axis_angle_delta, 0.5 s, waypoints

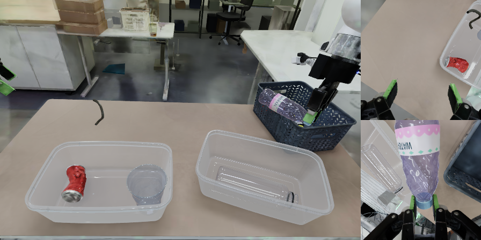R 388 -374 192, -18 21 -96, 59 -76 -28, 30. L 388 419 270, 17 -47 -87, -88 -47 8, 83. Camera -94 20 545, 79 -4 -61, -2 -100 4

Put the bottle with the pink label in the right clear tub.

right position: -9.7 5.1 -1.1; rotation: -0.57 -0.22 0.79 31.4; gripper: 0.0
left rotation: -0.36 0.52 -0.78 0.1
